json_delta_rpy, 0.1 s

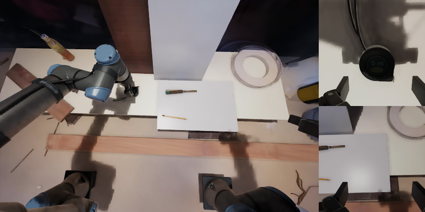R 372 -464 416, 46 0 -89, -2 -100 -1, 87. L 578 113 81, 0 -2 -100, 99 15 0, 87. Camera 327 -76 724, 22 2 -98, 3 -100 -2

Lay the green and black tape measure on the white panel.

{"left": {"position": {"x": 0.4, "y": -1.7, "z": -6.8}, "grip": 1.00}}
